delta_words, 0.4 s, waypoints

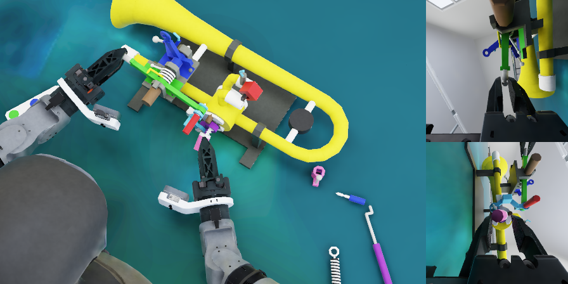R -14 882 331, -14 -7 99, 3 -100 -7, 30. L -149 799 459, 74 -14 65, -3 97 23, 10. Camera 949, 0 93 36, 100 0 0

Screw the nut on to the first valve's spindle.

R left 4 up 2 tipnear 2 ccw 1 tipright 2 open 1 L right 1 up 1 near 1 cw 1 close 7
